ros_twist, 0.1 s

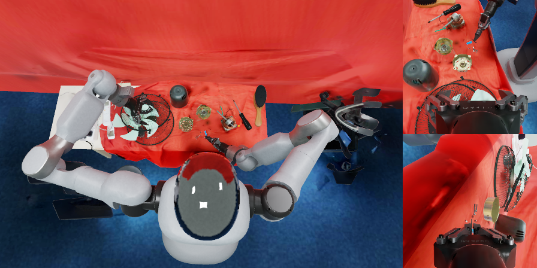R 349 -1 18, 52 66 -53, 30 45 85, 4. L 389 271 208, -4 -47 -88, -100 9 0, 100. Camera -33 10 1287, 30 1 -95, 5 -100 0

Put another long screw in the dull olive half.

right_twist: {linear: {x: 0.040, y: 0.003, z: 0.047}, angular: {x: -0.19, y: 0.26, z: 0.00}}
right_gripper: {position: 0.000}
left_twist: {linear: {x: 0.000, y: 0.000, z: 0.000}, angular: {x: 0.00, y: 0.00, z: 0.00}}
left_gripper: {position: 0.099}
